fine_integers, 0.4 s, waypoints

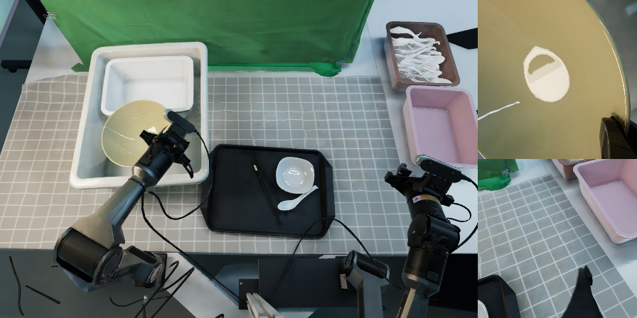R 218 -387 275, 74 -32 -59, -39 -92 0, 53. L 308 256 183, 33 30 -90, -41 -81 -42, 4. Camera -26 43 943, 38 0 -93, 2 -100 1
21784,-38734,27542,25950,-5289,13131,5324,30765,25565,18259,-26485,6871,-3597,399

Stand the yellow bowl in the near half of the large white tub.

21814,-38697,27539,25948,-5378,13058,5388,31559,26482,17990,-27084,5549,-3239,0
